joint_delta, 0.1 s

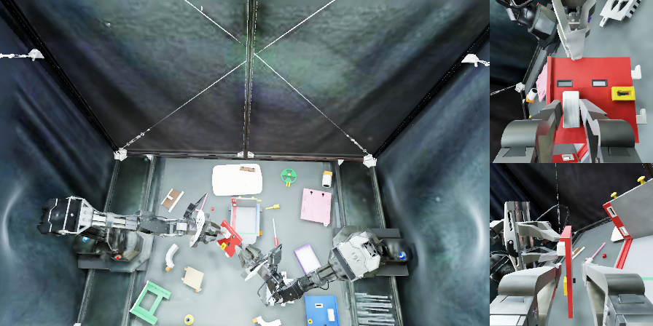R joints 27 26 25 81 -78 0, -14 12 152, 74 67 -7, 50 -61 -61, 22. L joints 6 -15 58 1 -17 -116, 27 75 163, 7 -89 -46, -46 38 -80, 18. Camera -212 12 1254, 44 -1 -90, 2 -100 2

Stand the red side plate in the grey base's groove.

R539451565504519506501 L519504500551489545482
